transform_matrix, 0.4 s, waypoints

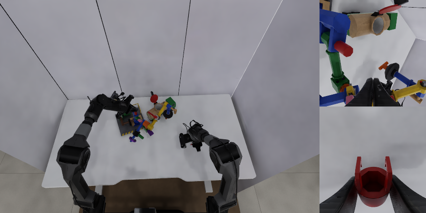R 335 -234 41, 15 -20 -97, 98 15 12, 36. L 428 120 253, 30 -64 -71, 46 -56 69, 0. Camera -105 -28 1071, 56 1 -83, 2 -100 -1
right matrix: -0.125 0.981 0.146 0.335 0.969 0.152 -0.196 -0.234 -0.215 0.117 -0.970 0.041; gripper: 0.036
left matrix: 0.835 0.462 0.298 0.428 0.535 -0.556 -0.636 0.120 -0.128 0.690 -0.712 0.253; gripper: 0.000

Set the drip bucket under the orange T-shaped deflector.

right matrix: -0.019 0.915 0.402 0.354 0.999 0.029 -0.019 -0.203 -0.029 0.402 -0.915 0.061; gripper: 0.000
left matrix: 0.843 0.451 0.293 0.428 0.524 -0.561 -0.641 0.120 -0.125 0.694 -0.709 0.252
